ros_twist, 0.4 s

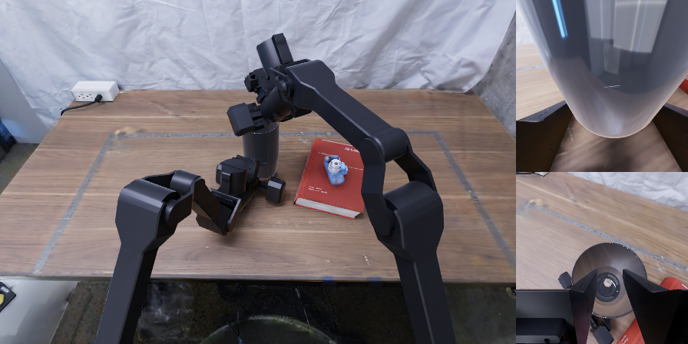R 530 16 188, 58 30 -75, 46 -89 0, 30. L 527 22 11, 88 -38 -30, -40 -92 -1, 78. Camera -67 12 638, 69 2 -73, 1 -100 -2

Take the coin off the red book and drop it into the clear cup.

right_twist: {linear: {x: -0.077, y: -0.038, z: 0.089}, angular: {x: 0.01, y: -0.02, z: -0.02}}
right_gripper: {position: 0.044}
left_twist: {linear: {x: 0.002, y: -0.001, z: 0.006}, angular: {x: -0.01, y: -0.02, z: -0.01}}
left_gripper: {position: 0.086}
